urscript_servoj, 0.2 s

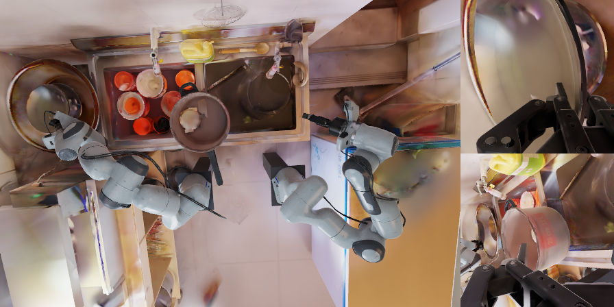R joints 45 -82 -61 -152 -20 119 -148, 376 -283 386, 32 71 -63, -23 -59 -78, 88. L joints 40 39 13 -102 -79 173 -18, 420 906 117, 40 47 -79, -51 -60 -62, 17. Camera 453 31 1525, -18 1 -98, -7 -100 0
servoj([0.7850, -1.4233, -1.0607, -2.6538, -0.3561, 2.0804, -2.5749]) # right
rq_move(0) # right
servoj([0.6951, 0.6732, 0.2263, -1.7725, -1.3719, 3.0216, -0.3082]) # left
rq_move(206) # left

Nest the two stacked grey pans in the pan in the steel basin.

servoj([0.7197, 0.9097, 0.1843, -1.5506, -1.4354, 3.0960, -0.3142]) # left
rq_move(254) # left
